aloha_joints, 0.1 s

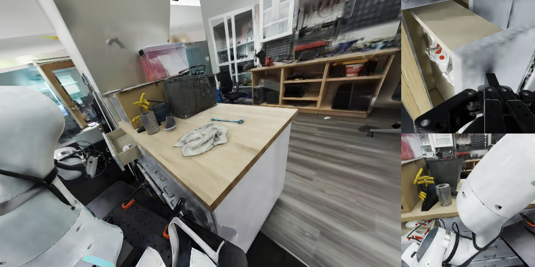R joints 98 76 -30 -78 -58 146 59, 668 -327 -81, 12 -84 -53, 20 54 -82, 0. Camera -361 -53 379, 52 -72 -47, -85 -47 -22
[1.705, 1.332, -0.521, -1.364, -1.015, 2.549, 1.038, 0.00]

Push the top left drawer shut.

[1.666, 1.376, -0.580, -1.347, -1.075, 2.630, 1.067, 0.00]
